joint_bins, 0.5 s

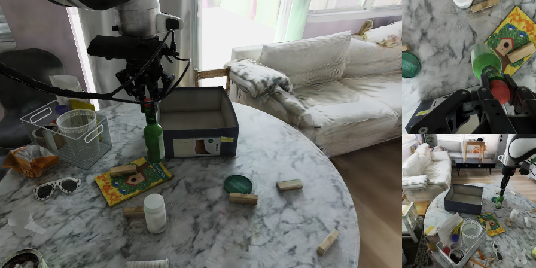R joints -8 14 -1 -101 -2 116 -27, 622 -98 264, -2 -4 -100, -33 94 -3, 24. Camera 243 -503 576, 68 45 -58, 57 -82 2

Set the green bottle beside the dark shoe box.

116 143 124 140 130 131 110 0
